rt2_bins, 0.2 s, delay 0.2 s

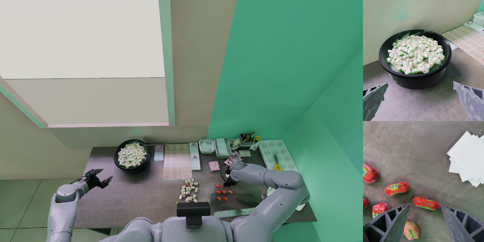R 336 -310 23, 0 0 -100, 50 -87 0, 39. L 360 493 202, 70 -41 -58, -52 -86 -2, 83. Camera -56 46 1220, 63 -2 -77, -2 -100 1

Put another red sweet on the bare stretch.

0 127 132 142 128 128 128 130 128 128 128 128 128 128 0
